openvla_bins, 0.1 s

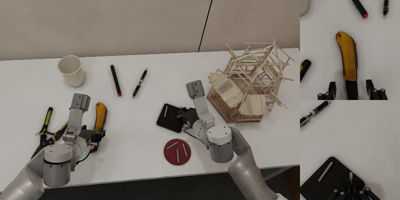R 116 36 913, -26 -30 92, 94 -31 16, 3. L -188 97 854, 9 -20 98, 99 12 -6, 51. Camera 870, 1 -48 -88

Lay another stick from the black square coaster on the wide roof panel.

135 124 118 134 137 150 0 128 128 128 128 128 128 184
